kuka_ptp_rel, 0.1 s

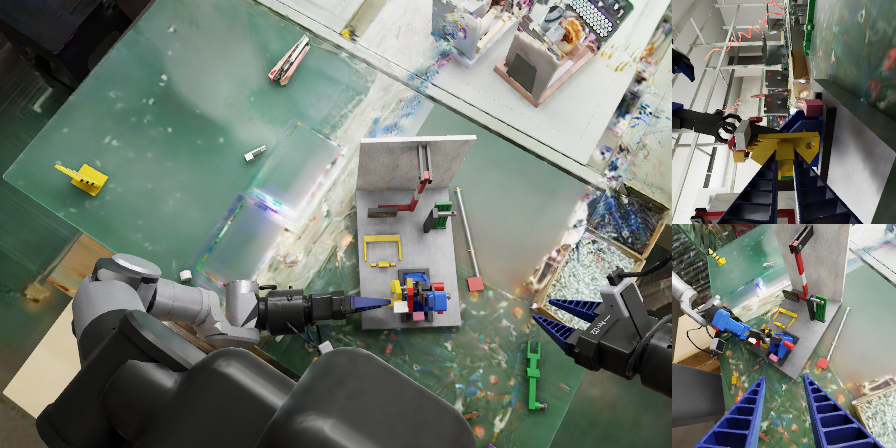R joints -86 -92 88 -96 25 -57 24, 377 -192 305, 8 77 -63, 91 -32 -28, 40. L joints -16 41 -72 -77 -143 49 8, 291 20 80, 56 -83 -1, -1 0 -100, 16. Camera 118 25 1130, 24 15 -96, 53 -85 0

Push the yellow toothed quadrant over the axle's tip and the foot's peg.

R: GRIP(40.3)
L: PTP_REL {A1 -0.05, A2 -0.02, A3 0.02, A4 -0.05, A5 0.03, A6 -0.10, A7 0.04}
L: GRIP(0.0)
